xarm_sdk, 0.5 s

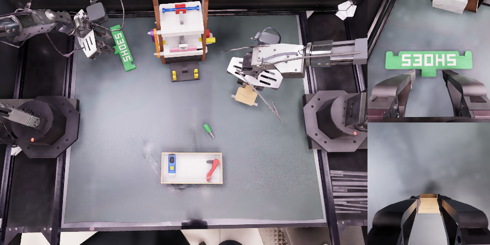R 111 -188 80, 10 -18 -98, -42 -90 12, 23. L 280 272 56, 18 -49 -85, -94 -35 0, 42. Camera -160 30 802, 21 0 -98, -2 -100 0
right.set_servo_cartesian([111.3, -188.4, 80.4, 172.9, -9.3, -23.8])
right.set_gripper_position(363)
left.set_servo_cartesian([279.8, 272.4, 55.9, -179.8, -31.8, -69.8])
left.set_gripper_position(667)

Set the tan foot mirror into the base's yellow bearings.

right.set_servo_cartesian([104.5, -180.8, 98.7, 171.8, -41.1, -26.0])
right.set_gripper_position(0)
left.set_servo_cartesian([279.7, 272.4, 55.9, -179.9, -31.8, -69.8])
left.set_gripper_position(671)
